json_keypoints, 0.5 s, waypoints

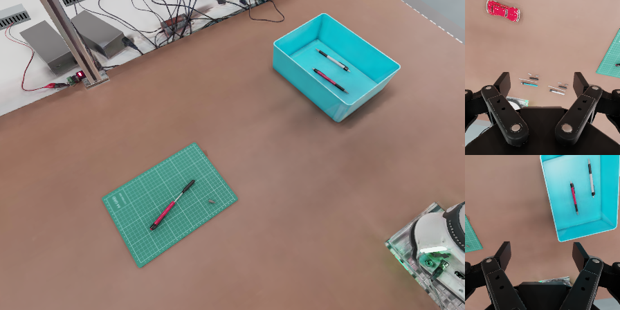R 562 -498 376, -8 -3 -100, -16 -99 4, 80. L 516 434 402, -14 -1 -99, 25 -97 -2, 80. Camera 153 -4 764, 39 -26 -88, -55 -84 0
{"right": {"points": [571.9, -494.7, 495.9, 569.8, -449.0, 374.2, 554.0, -547.9, 378.6]}, "left": {"points": [532.7, 435.8, 520.5, 528.3, 385.8, 400.5, 503.2, 483.0, 402.9]}}

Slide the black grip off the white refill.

{"right": {"points": [563.7, -392.6, 426.6, 570.5, -346.1, 306.6, 527.8, -429.5, 308.5]}, "left": {"points": [521.2, 356.6, 447.6, 530.7, 304.0, 330.3, 469.8, 375.4, 331.0]}}
